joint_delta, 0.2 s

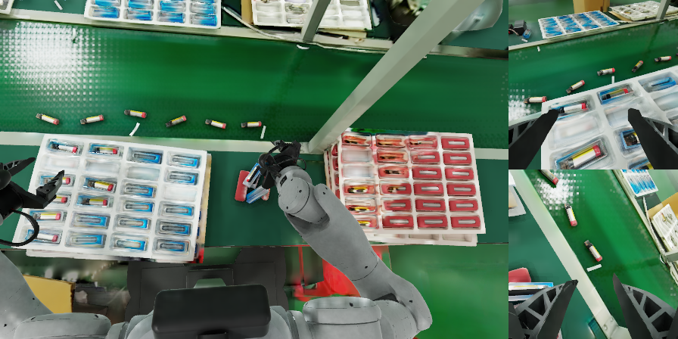R joints -94 -42 69 -132 -13 59 28, 418 -166 148, 70 15 -70, 66 -53 54, 46. L joints 105 -74 -140 -113 15 35 -82, 359 397 175, 75 -32 -58, -40 -92 -1, 82. Camera 132 2 971, 26 -14 -95, -4 -99 14

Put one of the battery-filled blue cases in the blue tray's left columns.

R650560384507350490742499
